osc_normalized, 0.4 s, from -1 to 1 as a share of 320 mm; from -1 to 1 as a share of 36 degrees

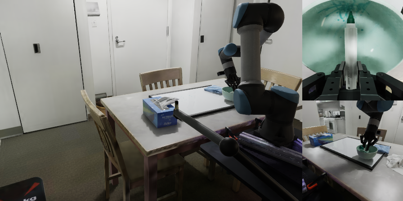R 459 -226 99, -55 0 -84, 0 -100 0, 17. Camera -557 976 596, 82 -44 -37, -47 -88 0

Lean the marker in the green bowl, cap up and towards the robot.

[-0.001, 0.002, -0.020, -0.001, -0.004, 0.000, 0.99]
